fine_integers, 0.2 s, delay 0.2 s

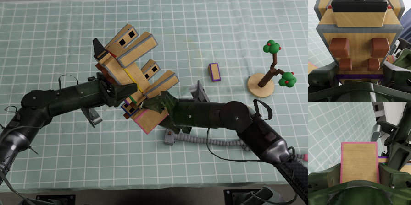R 230 -16 239, 27 79 -55, 34 45 82, 63. L 305 50 255, 41 -87 -28, -69 -49 53, 63. Camera 3 -12 856, 38 -1 -93, -3 -100 0
22983,-1632,23884,6799,26157,14568,6299,30505,5041,25537,19027,-5308,9612,6329

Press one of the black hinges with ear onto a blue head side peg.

23774,-1676,24776,6727,25722,14621,2178,30379,4990,25543,18963,-5260,9540,2233
